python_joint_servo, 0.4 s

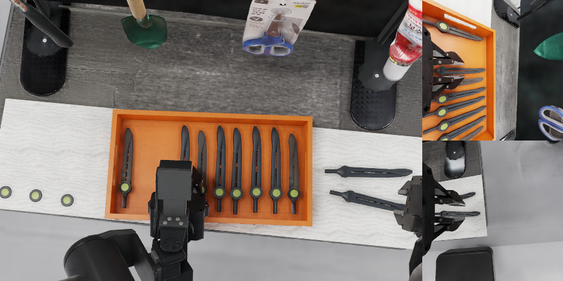R joints -14 -43 39 -98 -140 -40 -68, 411 -319 64, 14 0 -99, -98 13 -14, 26. L joints -24 23 -72 -86 69 5 62, 427 38 36, 70 4 -71, 4 -100 -1, 23. Camera 298 -21 950, 21 2 -98, 9 -100 0
right.servo_j([-0.239, -0.743, 0.673, -1.703, -2.451, -0.697, -1.194])
right.gripper.move(0.026)
left.servo_j([-0.426, 0.398, -1.261, -1.505, 1.204, 0.094, 1.083])
left.gripper.move(0.023)

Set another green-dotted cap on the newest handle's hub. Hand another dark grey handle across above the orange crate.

right.servo_j([-0.240, -0.743, 0.674, -1.704, -2.453, -0.698, -1.192])
right.gripper.move(0.025)
left.servo_j([-0.551, 0.550, -1.229, -1.737, 1.423, 0.401, 1.119])
left.gripper.move(0.031)
